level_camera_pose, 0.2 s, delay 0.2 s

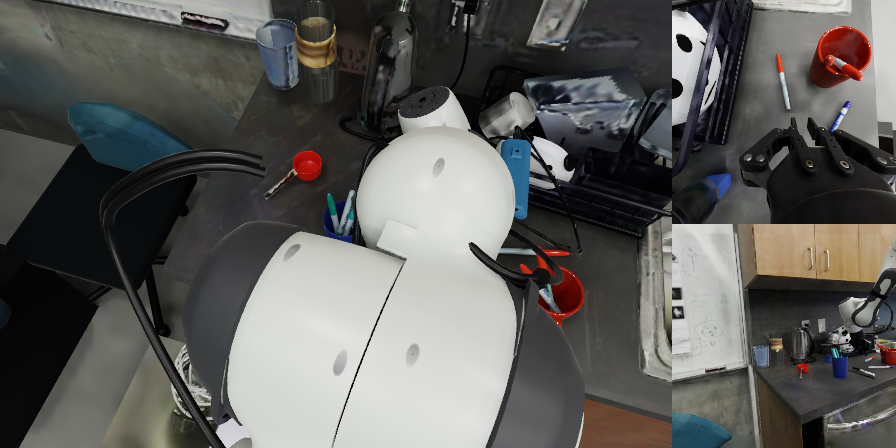R 248 767 411, 42 90 -13, -27 -1 -96, 26. Camera 836, -2 86 50, 100 2 0
R562692353542590487473499404026

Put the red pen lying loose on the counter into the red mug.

R566691354541591494487499401033
